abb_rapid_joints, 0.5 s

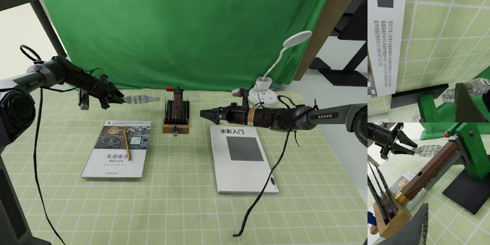R joints 8 117 -63 -74 -55 73, 438 -66 109, 43 85 -31, 67 -52 -52, 99. L joints 12 125 -104 -40 58 -71, 522 285 87, 38 -50 -78, 92 27 27, 22. Camera 13 38 515, 67 -2 -74, 1 -100 4
T_ROB_R: MoveAbsJ [7.7,117.4,-63.1,-74.5,-54.8,73.2], vmax, fine, tool0;
T_ROB_R: g_MoveTo 99.2;
T_ROB_L: MoveAbsJ [11.6,125.3,-103.6,-40.0,57.9,-71.0], vmax, fine, tool0;
T_ROB_L: g_MoveTo 22.0;

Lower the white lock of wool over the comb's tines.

T_ROB_R: g_MoveTo 99.6;
T_ROB_L: MoveAbsJ [6.1,116.2,-99.7,-31.5,57.8,-57.3], vmax, fine, tool0;
T_ROB_L: g_MoveTo 0.0;
